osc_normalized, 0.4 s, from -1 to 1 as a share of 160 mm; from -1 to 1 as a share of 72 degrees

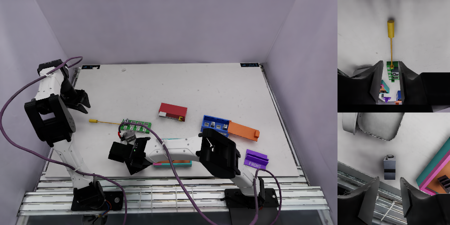R 132 146 42, 37 21 -90, 47 -88 -1, 38. L 383 401 116, 1 0 -100, 98 -19 1, 30. Camera -172 7 881, 56 1 -83, -2 -100 -2

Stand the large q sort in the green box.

[-0.004, -0.015, -0.062, -0.006, 0.001, -0.006, 0.08, 0.000, 0.000, 0.000, 0.000, 0.000, 0.000, 0.28]
